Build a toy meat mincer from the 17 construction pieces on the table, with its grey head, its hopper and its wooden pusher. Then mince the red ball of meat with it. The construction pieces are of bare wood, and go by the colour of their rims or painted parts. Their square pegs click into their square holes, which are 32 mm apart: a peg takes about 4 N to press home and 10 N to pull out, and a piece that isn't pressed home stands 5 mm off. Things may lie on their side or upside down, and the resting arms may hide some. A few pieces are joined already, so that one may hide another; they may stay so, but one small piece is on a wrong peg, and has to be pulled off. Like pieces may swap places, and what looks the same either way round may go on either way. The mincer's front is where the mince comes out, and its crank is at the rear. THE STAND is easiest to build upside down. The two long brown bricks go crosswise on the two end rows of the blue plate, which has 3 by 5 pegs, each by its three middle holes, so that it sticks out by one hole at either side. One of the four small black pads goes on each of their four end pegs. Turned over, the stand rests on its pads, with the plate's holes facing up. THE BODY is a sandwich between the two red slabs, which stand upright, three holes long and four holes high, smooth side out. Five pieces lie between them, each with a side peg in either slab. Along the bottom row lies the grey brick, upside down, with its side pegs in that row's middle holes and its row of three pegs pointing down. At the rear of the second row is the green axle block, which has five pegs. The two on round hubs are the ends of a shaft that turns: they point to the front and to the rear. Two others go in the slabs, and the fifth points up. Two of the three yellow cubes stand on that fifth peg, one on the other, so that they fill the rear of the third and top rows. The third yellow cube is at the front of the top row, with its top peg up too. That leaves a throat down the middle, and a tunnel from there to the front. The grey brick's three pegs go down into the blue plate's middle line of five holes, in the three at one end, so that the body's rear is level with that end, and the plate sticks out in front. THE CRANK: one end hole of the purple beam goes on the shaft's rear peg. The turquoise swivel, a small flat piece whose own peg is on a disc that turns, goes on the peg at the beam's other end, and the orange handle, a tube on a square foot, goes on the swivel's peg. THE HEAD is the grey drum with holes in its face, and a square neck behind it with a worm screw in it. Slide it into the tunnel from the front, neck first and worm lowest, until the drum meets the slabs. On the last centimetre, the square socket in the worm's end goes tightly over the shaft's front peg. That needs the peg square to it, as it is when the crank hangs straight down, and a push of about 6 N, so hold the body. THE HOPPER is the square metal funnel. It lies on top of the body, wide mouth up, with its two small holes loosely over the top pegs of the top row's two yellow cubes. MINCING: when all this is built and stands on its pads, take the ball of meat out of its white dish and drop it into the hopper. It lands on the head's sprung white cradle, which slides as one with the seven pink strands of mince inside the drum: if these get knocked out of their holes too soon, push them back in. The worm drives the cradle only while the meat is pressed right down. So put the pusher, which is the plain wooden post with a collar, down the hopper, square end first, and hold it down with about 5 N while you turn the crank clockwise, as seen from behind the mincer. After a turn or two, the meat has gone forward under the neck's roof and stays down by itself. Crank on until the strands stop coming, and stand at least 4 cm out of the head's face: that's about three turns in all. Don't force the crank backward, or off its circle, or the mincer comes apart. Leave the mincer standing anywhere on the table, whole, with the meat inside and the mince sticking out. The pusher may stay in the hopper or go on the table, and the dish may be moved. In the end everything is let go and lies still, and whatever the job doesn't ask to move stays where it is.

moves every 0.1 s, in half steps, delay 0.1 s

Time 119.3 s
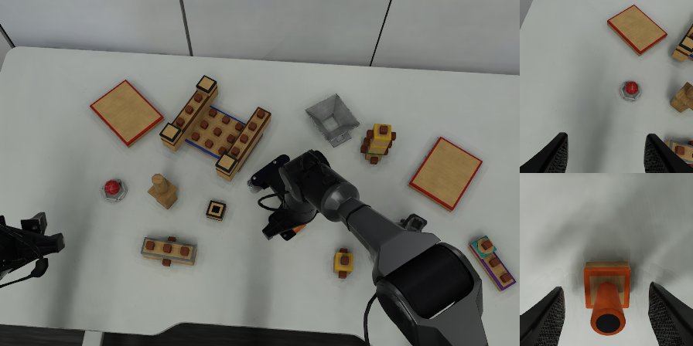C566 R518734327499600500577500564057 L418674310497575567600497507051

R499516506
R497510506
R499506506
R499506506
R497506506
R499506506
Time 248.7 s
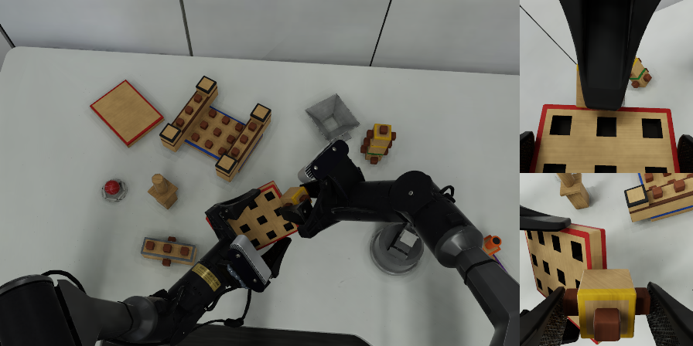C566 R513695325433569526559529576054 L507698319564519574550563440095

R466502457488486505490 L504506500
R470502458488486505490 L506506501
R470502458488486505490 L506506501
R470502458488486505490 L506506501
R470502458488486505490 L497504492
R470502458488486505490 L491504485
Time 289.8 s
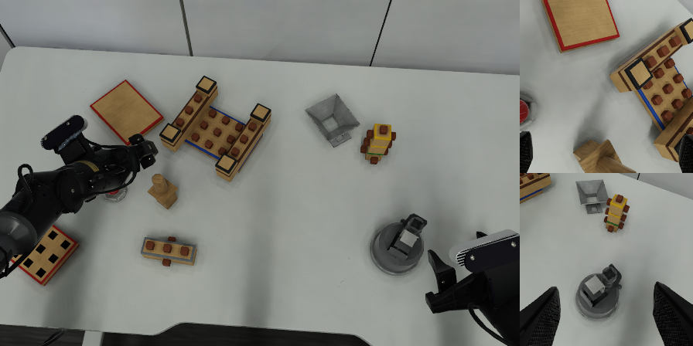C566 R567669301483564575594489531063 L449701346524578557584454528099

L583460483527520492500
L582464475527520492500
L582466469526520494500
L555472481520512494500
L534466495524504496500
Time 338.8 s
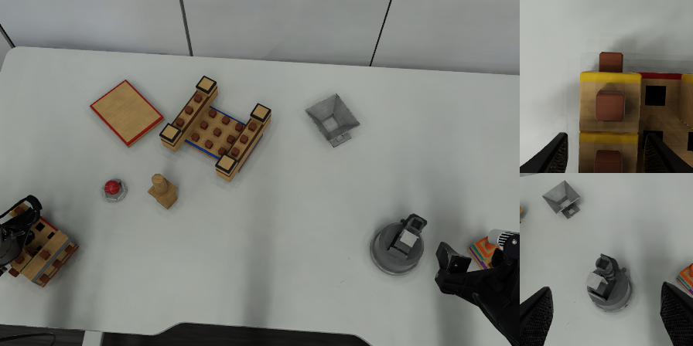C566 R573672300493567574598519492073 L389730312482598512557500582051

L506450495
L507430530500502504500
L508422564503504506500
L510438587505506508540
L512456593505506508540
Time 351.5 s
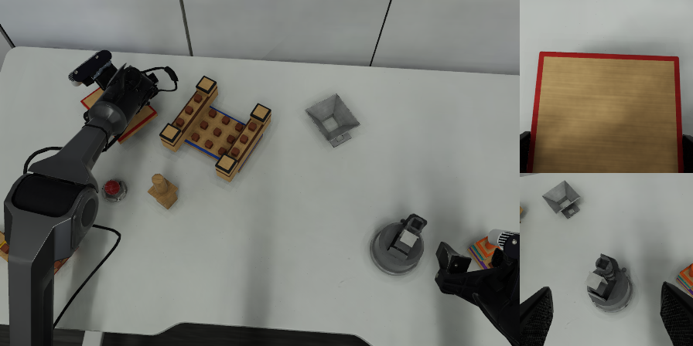C566 R573672300493567574598519492074 L427722385466587535570499572095

L443456443500494502490
L447466440502494502490
L451466440504496502490
L455466442504496502490
L456470438504496502490
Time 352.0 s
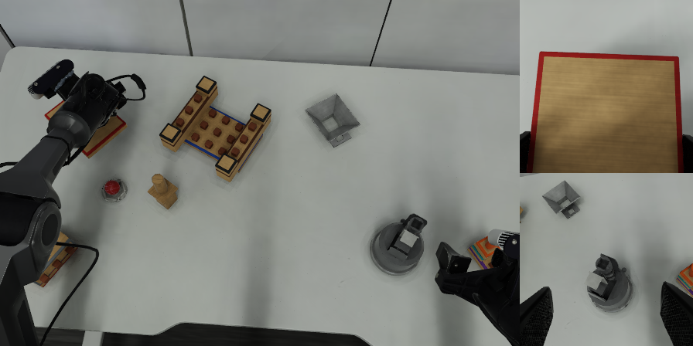C566 R573672300493567574598519492074 L416715373463588531566501575095

L456472434504494502490
L460476433504494502490
L462480431504494500490
L463482427
L466486429504496500490
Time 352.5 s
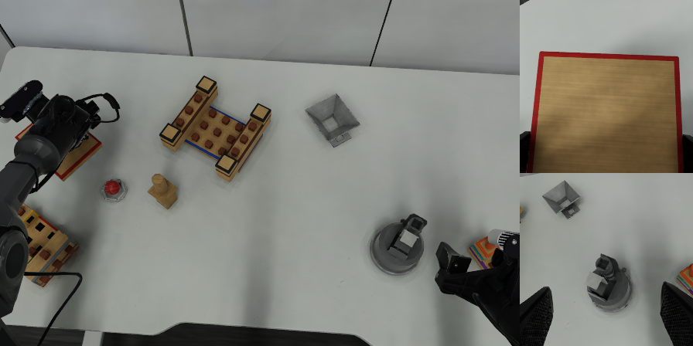C566 R573672300493567574598519492074 L408710358462587530563501578095

L467490427
L469492424504496500490
L473496426
L475498424502496500490
L477502420502496500490
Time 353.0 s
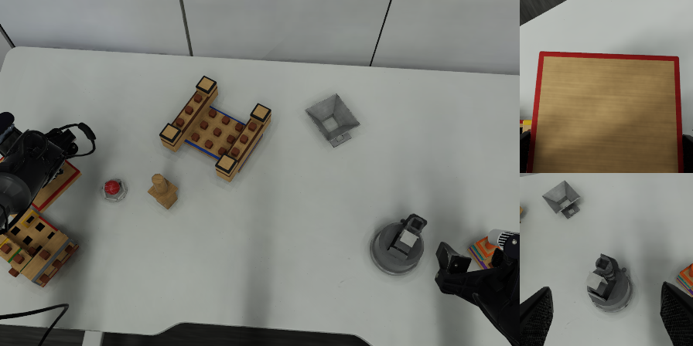C566 R573672300493567574598519492074 L401708341461587529560500580095

L479504422
L483510421502496500490
L485512425
L488512431502496500490
L491510449
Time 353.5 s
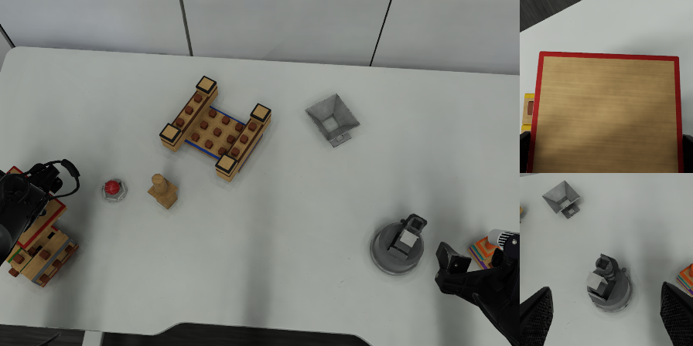C566 R573672300493567574598519492074 L397709325460588527557501582095

L495518464
L498526478
L499530484
L499528488
L499524488
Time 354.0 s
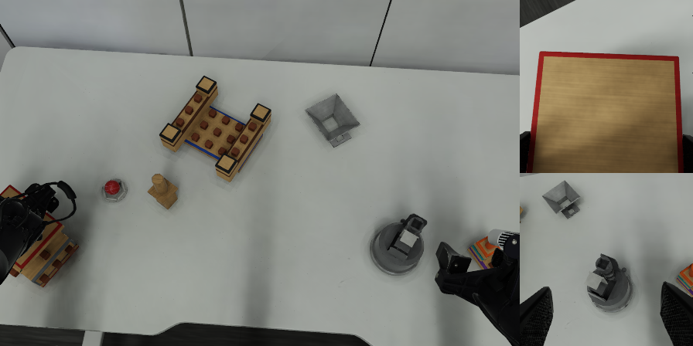C566 R573672300493567574598519492074 L396713320460587528557500582095

L499524488
L501526488
L501526488500500498490
L501526488
L501520490
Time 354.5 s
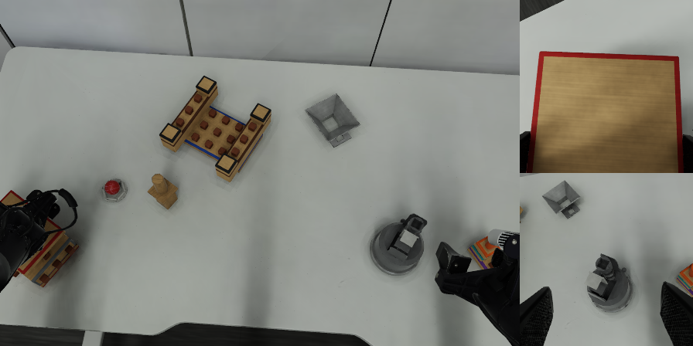C566 R573672300493567574598519492074 L396716318460587529556498583095

L501516492
L501512494
L501510494
L501510494
L501510494
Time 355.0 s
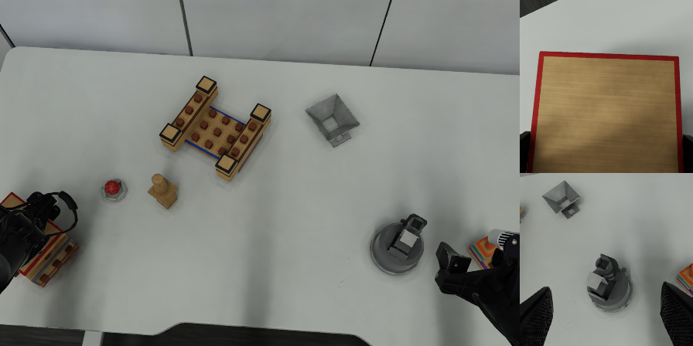C566 R573672300493567574598519492074 L396717318460587529556498583095

L501508494
L502506496
hold
hold
hold
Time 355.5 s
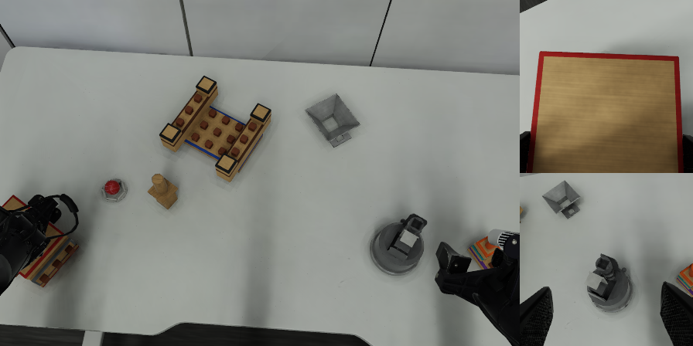C566 R573672300493567574598519492074 L396718317460587529557499582095

hold
L500506498496500500490
L500512496494500501490
L502514496492500501490
L502512498
L500510496496500500490
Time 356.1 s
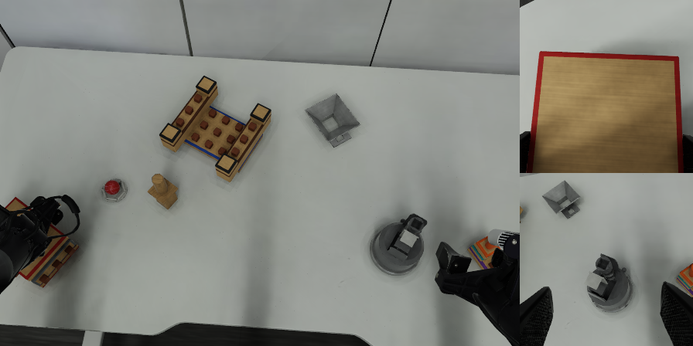C566 R573672300493567574598519492074 L396720317461588526557501582095

L498504498502498500490
L500502500506498499490
L500502502506500499490
hold
hold
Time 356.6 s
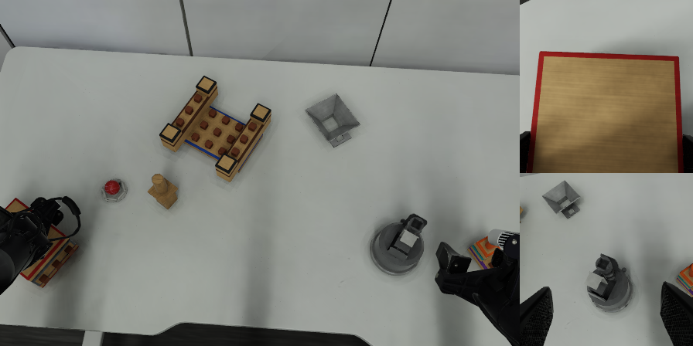C566 R573672300493567574598519492074 L396721317460588528556499583095

hold
hold
L503508492498498498490
L505516488
L507522483494498497490
L508530477492496495490
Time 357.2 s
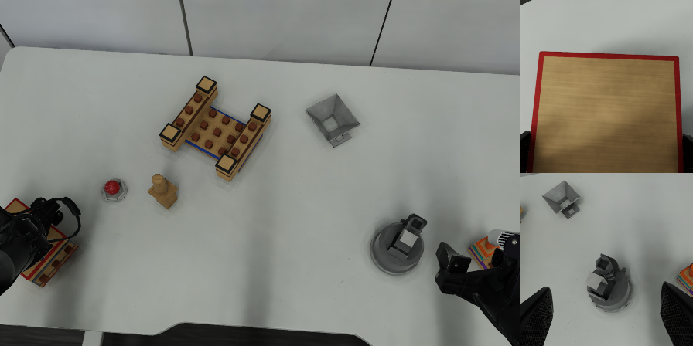C566 R573672300493567574598519492074 L396721317460587529556499583095

L512536473489496493490
L513542469487494491490
L515548467487494489490
L517550464487494489490
L517554462485492487490
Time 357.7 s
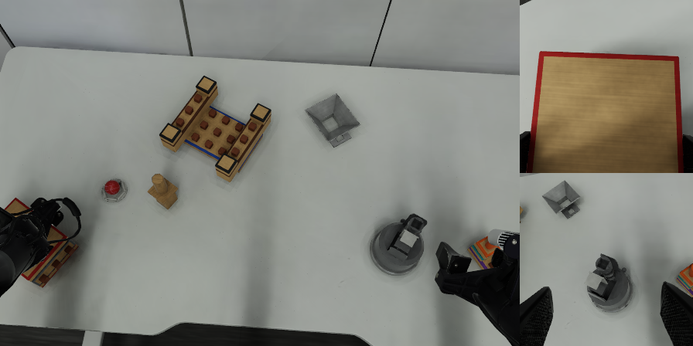C566 R573672300493567574598519492074 L396721317460587529556498583095

L519558460485492487490
L520560456483492485490
L522562454483492485490
L522562452483492485490
L523566448480490484490
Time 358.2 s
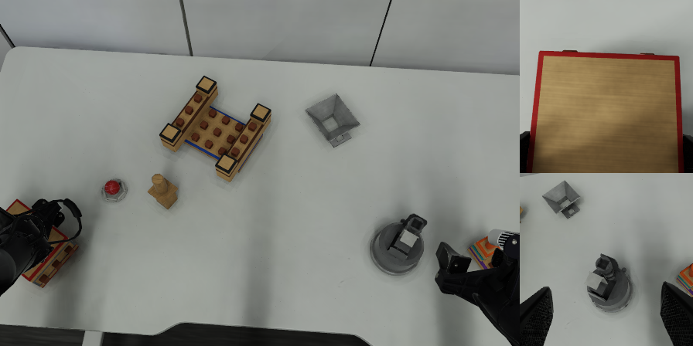C566 R573672300493567574598519492074 L396722317461587528556499583095

L524566450480490484490
L524564450482490483490
L524564450482490483490
L524564450480490484490
L524564450480490484490
L524564450480492484490
L524564450480492484490
L524564450480490484490
L524564450480490484490
L517546464487494489490
L510526479493496493490
L503510494498498498490
L499492508502500502490
L498498504500500500514
L500504498498500500505
L502504500
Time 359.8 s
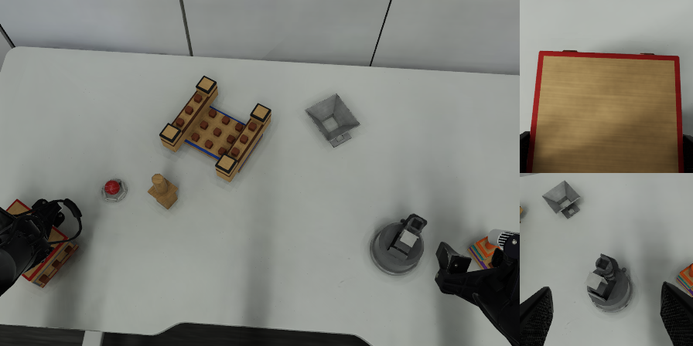C566 R573672300493567574598519492074 L396722317461587528556498583097

hold
hold
hold
L508478495
L516454495
L531442513504510496500
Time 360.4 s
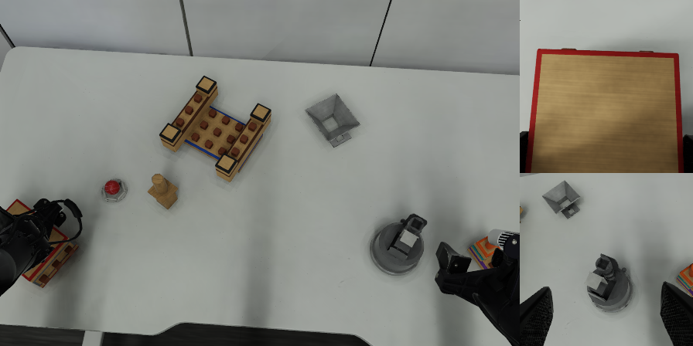C566 R573672300493567574598519492074 L397722316461588528557499582099

L548442538509520493500
L548454546511524493500
L553460554513526493500
L558464561515530491500
L553468558515526491500
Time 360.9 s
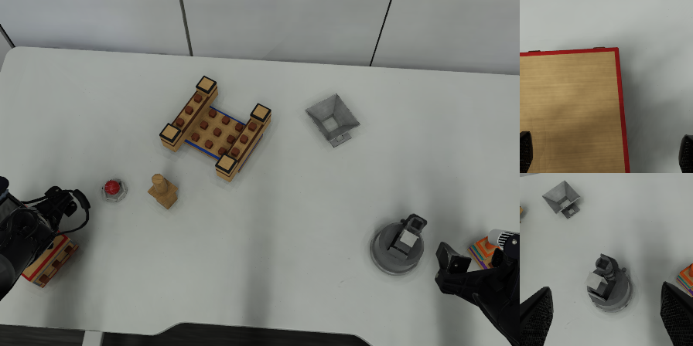C566 R573672300493567574598519492074 L404714322468588535566494575099

L560464563517530490500
L566464564519532490500
L559466557517528492500
L563468557517530492460
L567466558517532492460
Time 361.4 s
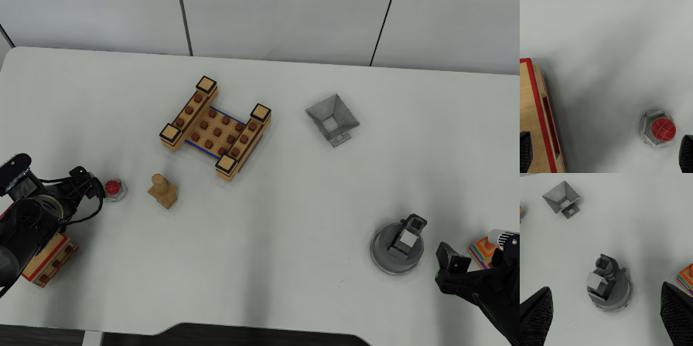C566 R573672300493567574598519492074 L415709332481586548579484559092

L563468553516530495472
L567466552518530494491
L573464554520532494500
L565466548518528494500
L571464548520530494500
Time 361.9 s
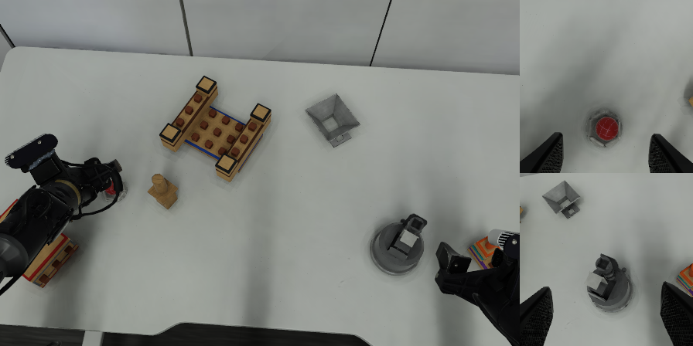C566 R573672300493567574598519492074 L428704342496581559590477538057

L576464547520532494500
L568468542518528496500
L574468542520530496500
L580466541522532496500
L571470536520528498500
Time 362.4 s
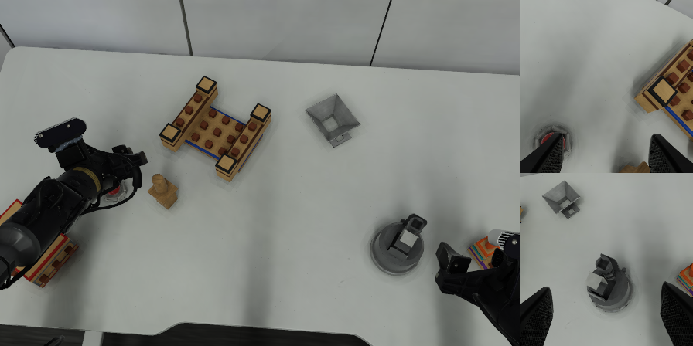C566 R573672300493567574598519492074 L440701348508576565594473519057

L577476531518530500500
L583482529518534500500
L570484524514530503500
L565470528522526498500
L561456535527520492500
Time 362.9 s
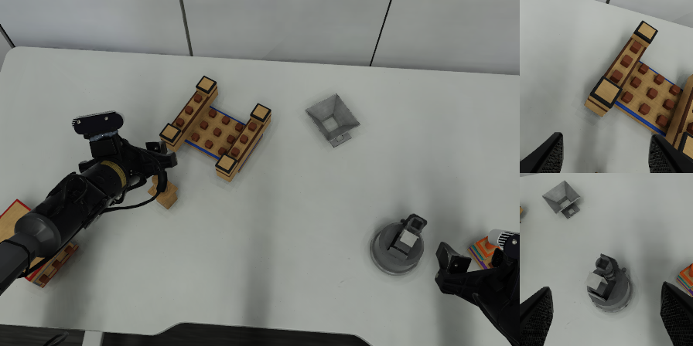C566 R573672300493567574598519492074 L454700352522570568597475495057

L577468533528526494500
L589484526526530502500
L578494519520526504500
L576502517523526508500
L580506519525526508500
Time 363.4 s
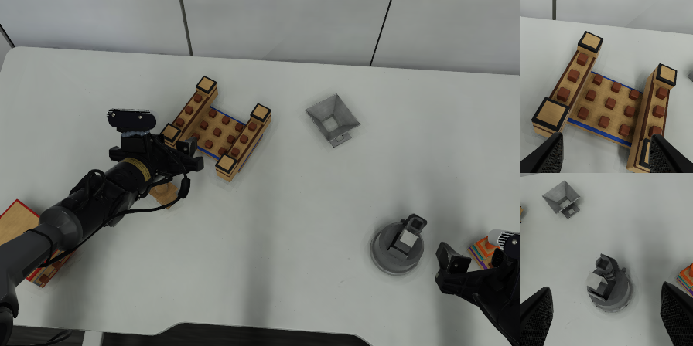C566 R573672300493567574598519492074 L468701356534562571594477475057

L574502518525524508500
L574508516525522508500
L569512514525520510500
L566512514525518510500
L552514516521514508500
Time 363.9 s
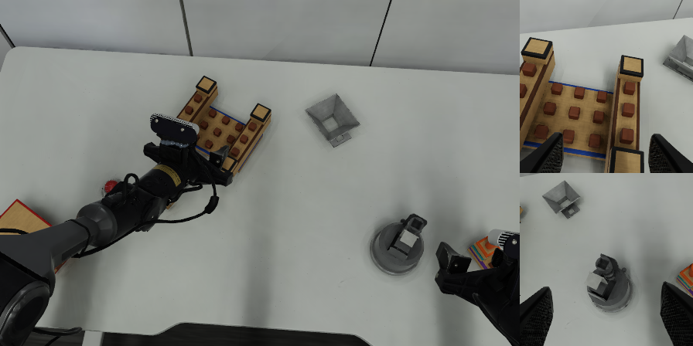C566 R573672300493567574598519492074 L482708356541557571589490456057

L538510519516508505500
L530508519514504501500
L524504520512502499500
L522500518510502499500
L520496516510502497500
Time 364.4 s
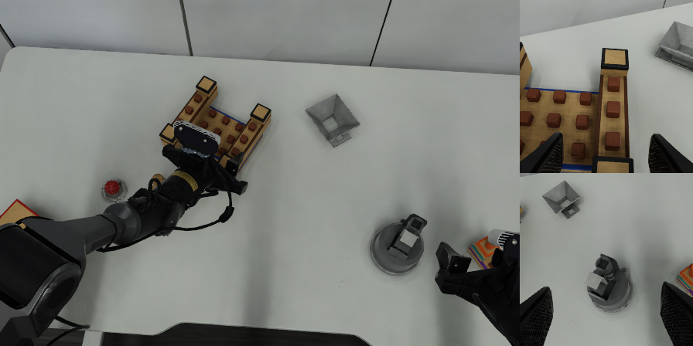C566 R573672300493567574598519492074 L487714358542555572588496452057

L519494514510502497500
L517494515510502497500
L519494514510502499500
L517490513508502497500
L515486511508500497500
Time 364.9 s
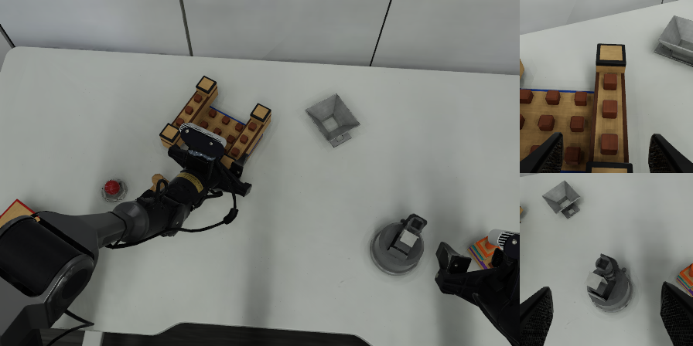C566 R573672300493567574598519492074 L489717359543554573587499450057

L511482511506500495500
L511480511506500495500
L509480511506500495500
L507482509506498495500
L507484507
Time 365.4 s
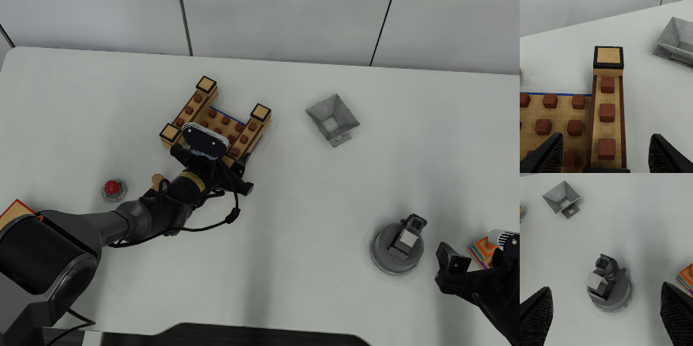C566 R573672300493567574598519492074 L489717359543553573587499450057

L504488504
L502492502
L500496502
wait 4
L502512502
L505526506
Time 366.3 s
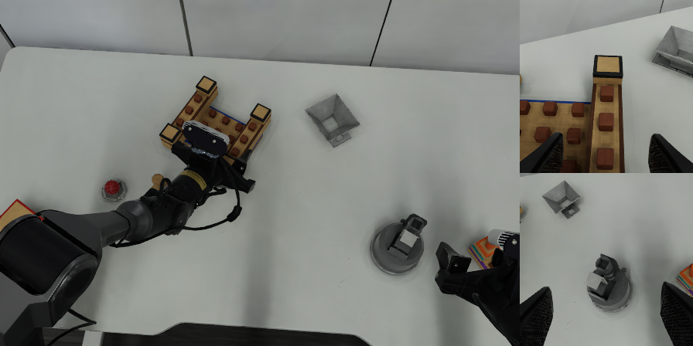C566 R573672300493567574598519492074 L490716360543551574587498451057

L507536507
L505540506
L505534506
L502522504
L502520502
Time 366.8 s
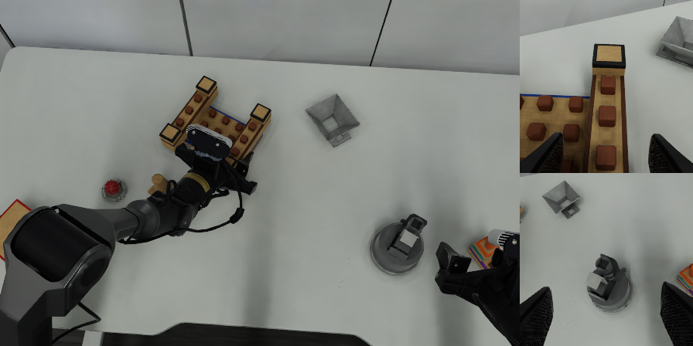C566 R573672300493567574598519492074 L491721362543551575587499451057

L502520502
L502522502
L502524504
L502522502
L502518502
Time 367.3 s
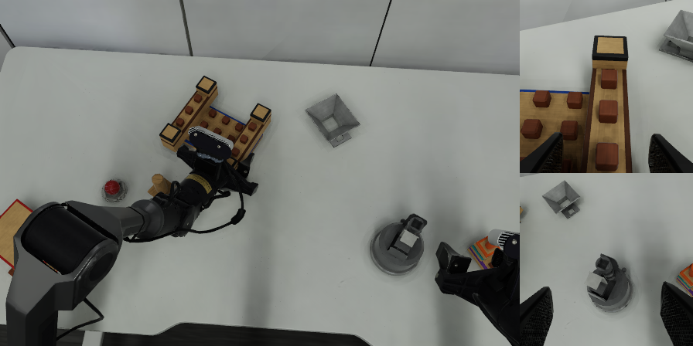C566 R573672300493567574598519492074 L491724362543551575587499451057

L502512500
L502508500
L500506498
L500506498500502500460
L500506498500502500460
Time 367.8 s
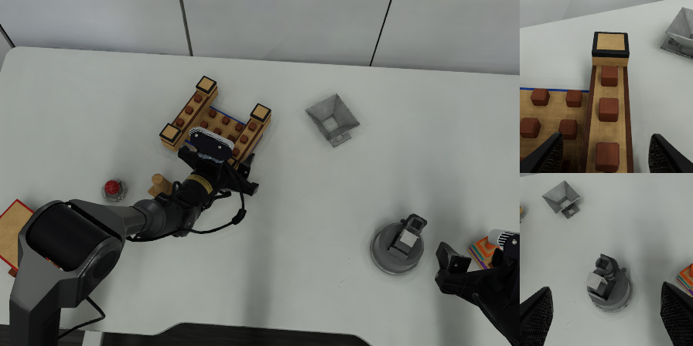C566 R573672300493567574598519492074 L491725363543550575587499451043

L500506498498502500460
L498506498498500500469
L498506498498500500469
L498506498498500500469
L498506498
